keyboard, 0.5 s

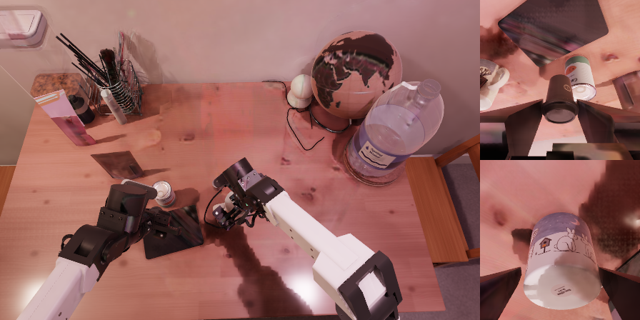R 0 803 257, -23 95 23, -73 -1 -69, 87. L -191 704 197, 12 88 47, -96 -1 27, 35. Camera 865, 1 90 43, 100 -1 0

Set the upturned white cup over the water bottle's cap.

R> d3 r11 s3 L> x35
